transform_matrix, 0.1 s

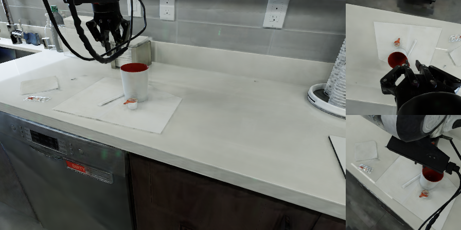R 676 -27 162, 4 -5 -100, -19 98 -5, 31. Camera 139 -476 352, 78 35 -52, 43 -90 2
matrix: -0.981 -0.188 0.036 0.676 -0.190 0.981 -0.047 -0.027 -0.027 -0.053 -0.998 0.162; gripper: 0.031

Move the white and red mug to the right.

matrix: -0.976 -0.217 0.014 0.696 -0.217 0.975 -0.056 -0.040 -0.001 -0.058 -0.998 0.156; gripper: 0.032
